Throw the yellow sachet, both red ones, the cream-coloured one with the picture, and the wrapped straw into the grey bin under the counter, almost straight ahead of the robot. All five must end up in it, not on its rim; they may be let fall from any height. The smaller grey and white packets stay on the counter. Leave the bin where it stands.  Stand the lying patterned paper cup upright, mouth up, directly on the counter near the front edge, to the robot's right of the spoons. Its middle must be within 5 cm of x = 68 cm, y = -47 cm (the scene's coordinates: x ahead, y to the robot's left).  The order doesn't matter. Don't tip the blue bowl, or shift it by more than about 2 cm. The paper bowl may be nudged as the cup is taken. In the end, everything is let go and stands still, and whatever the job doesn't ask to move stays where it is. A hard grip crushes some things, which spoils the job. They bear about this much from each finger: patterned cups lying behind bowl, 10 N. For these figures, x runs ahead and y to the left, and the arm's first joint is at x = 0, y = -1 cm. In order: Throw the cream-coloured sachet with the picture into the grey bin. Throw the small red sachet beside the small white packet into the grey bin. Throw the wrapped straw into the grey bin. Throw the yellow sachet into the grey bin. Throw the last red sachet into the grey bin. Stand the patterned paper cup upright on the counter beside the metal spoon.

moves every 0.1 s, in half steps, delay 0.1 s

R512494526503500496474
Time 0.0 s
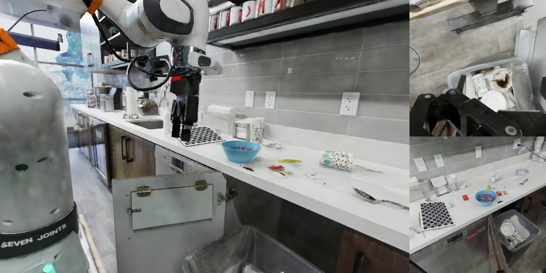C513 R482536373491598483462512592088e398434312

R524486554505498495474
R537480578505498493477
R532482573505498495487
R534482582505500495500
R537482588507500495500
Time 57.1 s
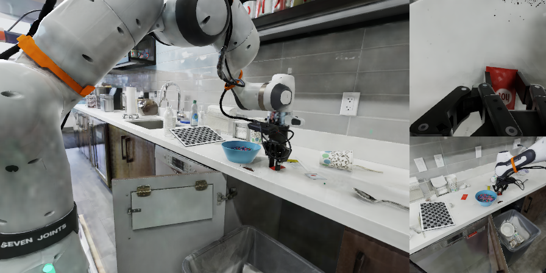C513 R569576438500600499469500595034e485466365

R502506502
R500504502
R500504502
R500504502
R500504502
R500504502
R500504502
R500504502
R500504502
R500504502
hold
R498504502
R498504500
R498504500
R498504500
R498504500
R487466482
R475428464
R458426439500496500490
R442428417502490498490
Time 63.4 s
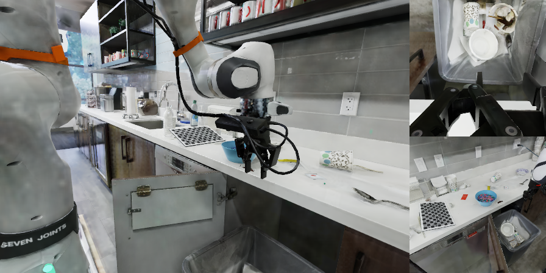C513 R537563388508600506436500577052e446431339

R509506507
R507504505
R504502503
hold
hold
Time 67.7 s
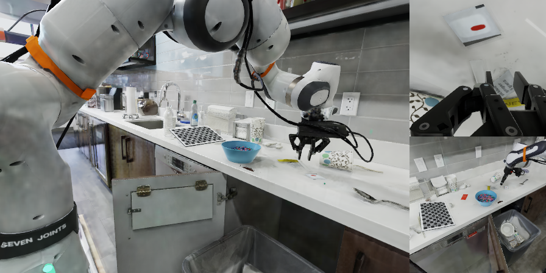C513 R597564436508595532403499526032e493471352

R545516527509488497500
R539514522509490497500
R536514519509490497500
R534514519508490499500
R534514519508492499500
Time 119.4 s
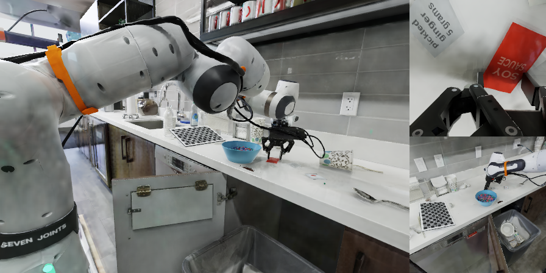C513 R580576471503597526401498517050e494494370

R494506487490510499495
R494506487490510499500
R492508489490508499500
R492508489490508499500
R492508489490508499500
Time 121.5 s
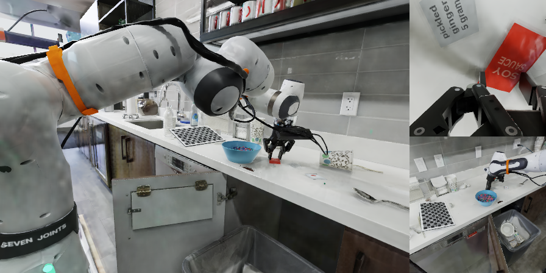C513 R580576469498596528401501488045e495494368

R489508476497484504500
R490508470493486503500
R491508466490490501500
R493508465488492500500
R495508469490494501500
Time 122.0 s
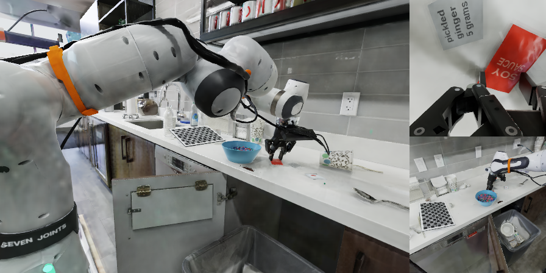C513 R580576466495596528402501479045e496494367

R495508465488496500500
R497508463486496498500
R497508463486496498500
R500508460484496496500
R502508458482498495500
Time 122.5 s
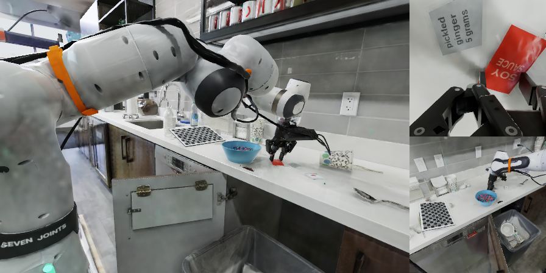C513 R580576464493596526403500476045e496494366

R502508458482498495500
R502508462484498496500
R501508468486498496500
R500508474488500496500
R500508476488500496500
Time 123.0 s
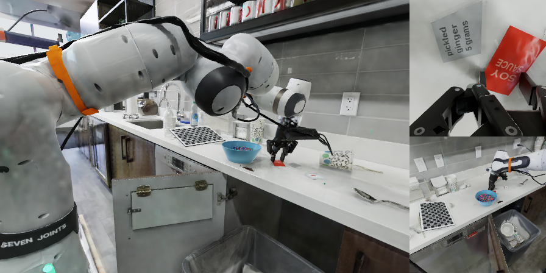C513 R580576462494597523403499475045e496494366

R500508476488500496500
R500508476488500496500
R500508476488500496500
R500508476488500496500
R500508476488500496500
R500508476488500496500
R500508476488500496500
R500508476488500496500
R500508476488500496500
R500504488494500497500
R500500500500500500500
R500498500
R500496500
R496484497498500500507
R495472495500502500507
R494468511512500504496
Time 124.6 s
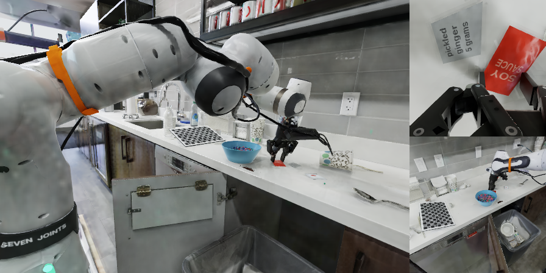C513 R580576461493597522403499475053e497494366

R496462530525500506493
R496458542535500507470
R497462548537500508477
R497466544536500505479
R496470538526502504489
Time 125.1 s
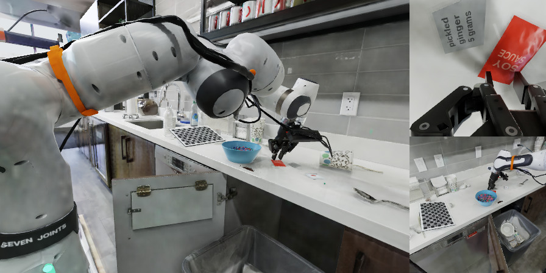C513 R580573465488592536404498473022e498494363

R495470536522502503500
R494468538522502501500
R496466540524502502500
R496466538524502502500
R497468534522502503500
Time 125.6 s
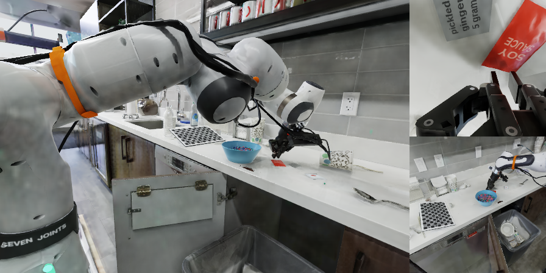C513 R580573468486588545404498473020e499496361

R498470528518502501500
R496470524512502500500
R497470522510502499500
R497470520508502499500
R497470520506502499500
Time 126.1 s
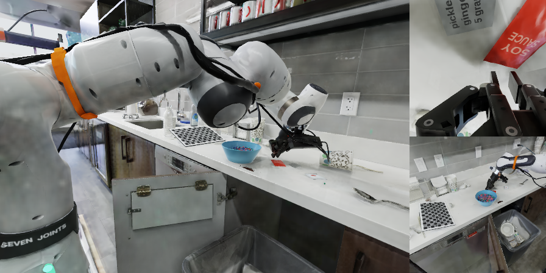C513 R580572470484585550404498473020e500497360

R499472518507502497500
R498476514
R497482506
R496490499
R497494493
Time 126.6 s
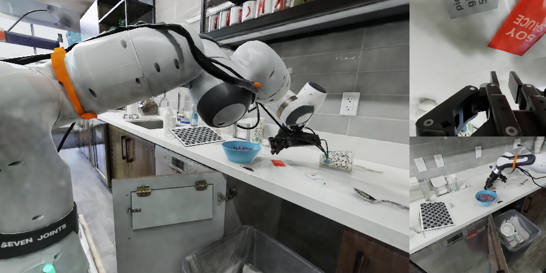C513 R580570473485583554404500474020e500497360

R497496493
R499498496
hold
hold
hold
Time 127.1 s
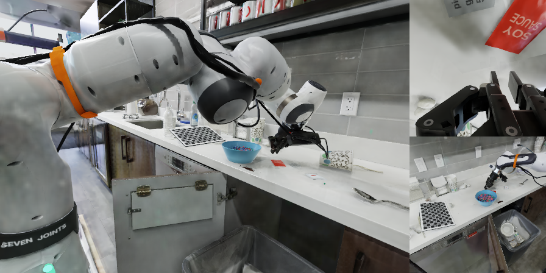C513 R579568472485583553404500473020e500495359

hold
hold
hold
hold
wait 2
R489500480490500499480
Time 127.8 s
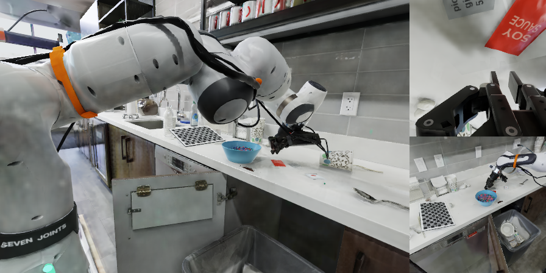C513 R580569472485583553404500473020e500495358

R478502460482500495480
R468504441475498494483
R460502427471498494493
R458502415467498491500
R455504410465498491500
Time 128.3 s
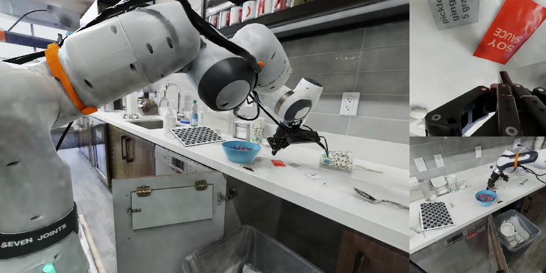C513 R576569465487589543404500472000e499487356

R456514417465498489500
R456524427467498489500
R465522448475498492500
R474520468485500494500
R486518484491500495500
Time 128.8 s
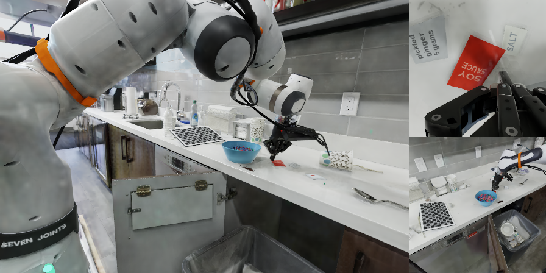C513 R571572454490595529404499471000e496477353

R491516493495500495500
R494516499
R494514501
R495512503
R499508506
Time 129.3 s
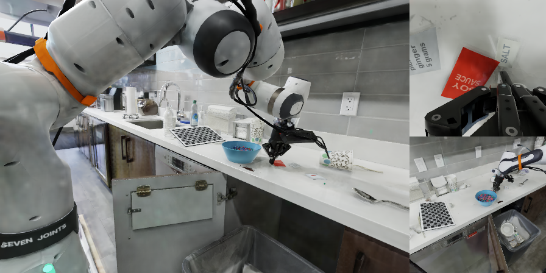C513 R570575452491596527404499471000e496476352

R501506508
R507504509
R511504510
R515502510
R516502513
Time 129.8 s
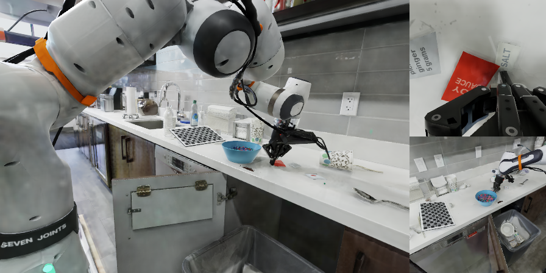C513 R571576451491596527404499471000e496476352

R518504515
R518506517
R516508516
R516510516
R510510516
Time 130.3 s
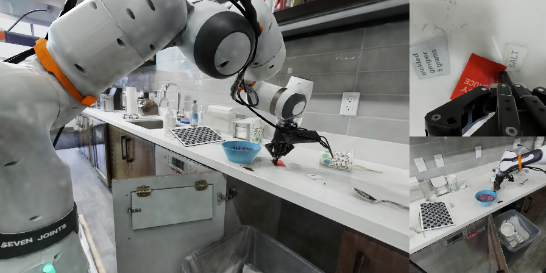C513 R574575451493596527404500472000e496477352

R506510515
R504510513498494502500
R502510512496494501500
R502510512496494501500
R502508514
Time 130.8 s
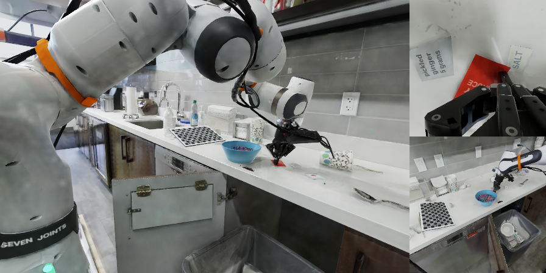C513 R575575451492596526404500471000e497478354

R500508512
R501508506
R500508502
R498508500
R498506500
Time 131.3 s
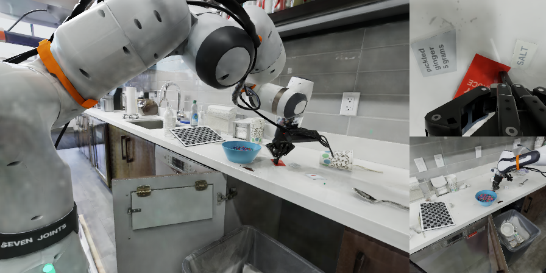C513 R575575453492596525404500470000e497481355

R496506499
R496506497
R496506497
R496506497
R496506497
R496506497
R496506497
R498500498
R498494500
R498484498
R498476500
R507474509494516499540
R515470520488532498540
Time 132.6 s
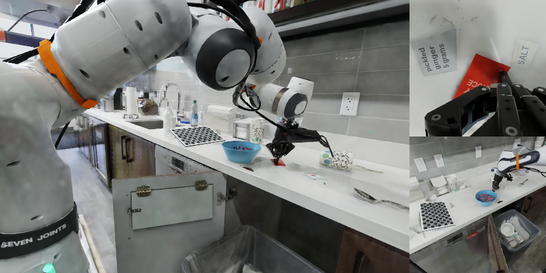C513 R575575453491596525404499471002e497481356

R522470528484542498540
R526470532484544496540
R526470532487540494535
R523472522491528495526
R524474516490526497517
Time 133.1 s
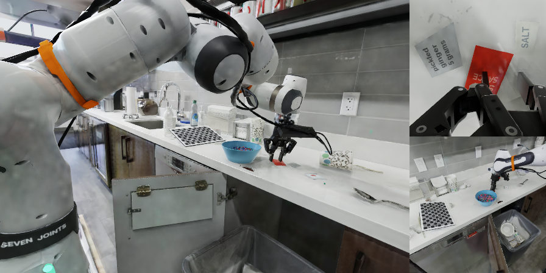C513 R577574458496598519400498491049e495484363

R525474512492526497508
R526472514492528497500
R526472518493528495500
R522470517493526495500
R518472515495520495500
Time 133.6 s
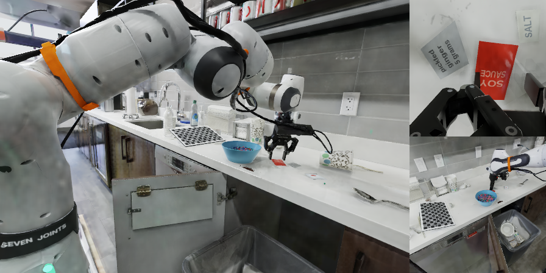C513 R579573460498599515400498504057e494488367

R515472510497514495500
R514474504499510496500
R512474502499508496500
R512474500499506496500
R510472501499506496500
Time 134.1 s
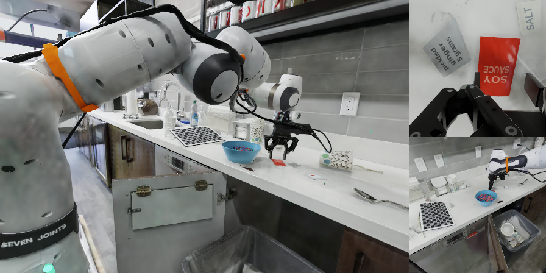C513 R580573461500599514400498508057e493490370

R506476501
R502482500
R498488498
R497492495
R497494495
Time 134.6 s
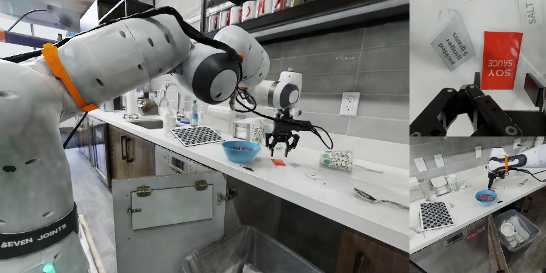C513 R581570462502599514401500510057e493490371

R497498495
R496500497
R496502497
R494502499
R496502499
hold
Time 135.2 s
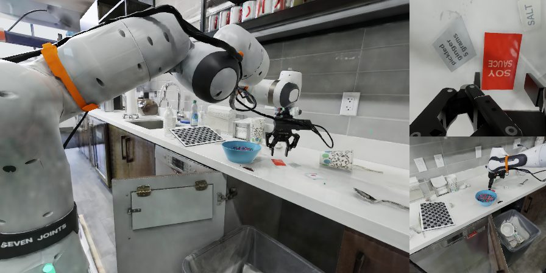C513 R581570461502599513401500510057e493489371

hold
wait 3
R502514500
R502524500
R502526502
R503528505
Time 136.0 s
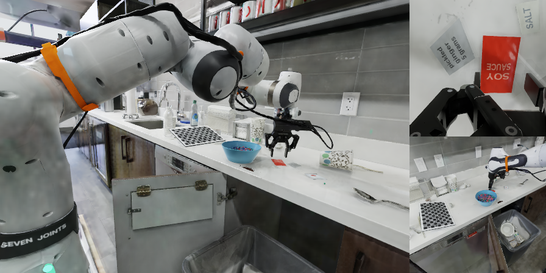C513 R581571460501599512401500510057e493489370

R505528509
R506530511
R508526511506500499500
R508526513506500499500
R510524514506500499500
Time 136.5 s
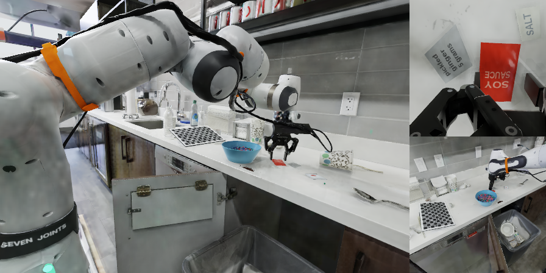C513 R580574459501599511400500510057e493489370

R510524514506500499500
R510524514506500499500
R510520514506500499486
R510516516506500499486
R510512516506500499490
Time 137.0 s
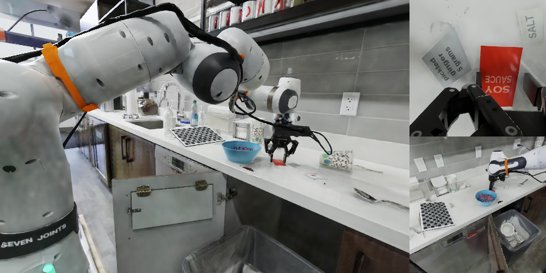C513 R580576459501599511401500510044e493490370

R506514513
R506516513
R506516513
R504516513
R504516511
